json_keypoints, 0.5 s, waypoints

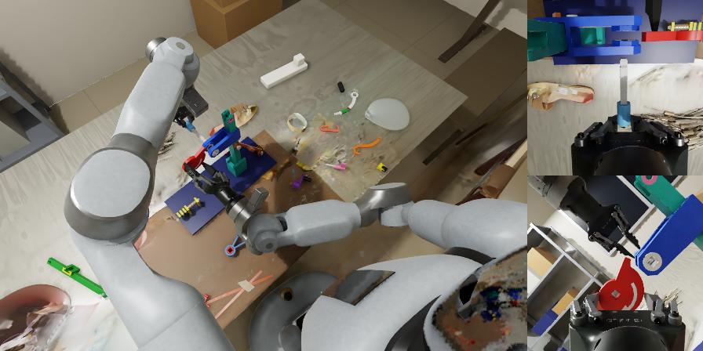R 571 86 245, 98 19 -1, 12 -66 -74, 70. L 703 40 252, 25 2 -97, -18 98 -2, 20. Camera 138 129 960, 36 -24 -90, -55 -83 0
{"right": {"points": [453.0, 63.0, 246.4, 565.2, 115.8, 278.5, 576.3, 56.8, 212.0]}, "left": {"points": [673.8, 37.5, 368.3, 699.8, 59.7, 251.6, 707.1, 20.6, 252.6]}}

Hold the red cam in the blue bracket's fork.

{"right": {"points": [452.5, 52.3, 245.7, 567.2, 92.0, 260.9, 572.7, 60.6, 224.5]}, "left": {"points": [673.9, 37.8, 368.5, 701.8, 50.1, 252.0, 705.4, 30.4, 252.5]}}
